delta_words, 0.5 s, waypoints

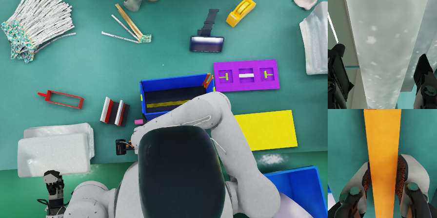R -97 1258 40, -10 100 -1, -10 0 99, 30. L -464 1163 -85, -10 3 99, 1 100 -3, 78. Camera 1279, 0 99 16, 100 0 0

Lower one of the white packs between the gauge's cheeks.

R left 1 down 2 near 2 close 20 L left 1 up 1 away 13 tipaway 1 close 5
